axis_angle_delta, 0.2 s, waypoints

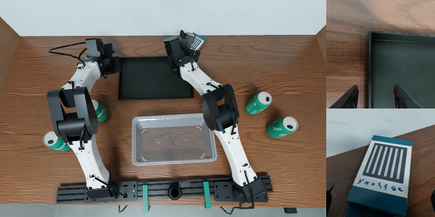R 643 -73 62, 80 -36 -48, -41 -91 0, 100. L 552 260 57, 55 -21 -81, 2 -97 26, 36. Camera 49 34 808, 35 1 -94, 0 -100 -2

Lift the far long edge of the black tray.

right position: 0.1 0.2 0.0; rotation: 0.45 -0.84 0.29 0.5; gripper: 10.1
left position: 0.2 0.1 0.2; rotation: 0.68 -0.73 0.01 0.4; gripper: 3.5
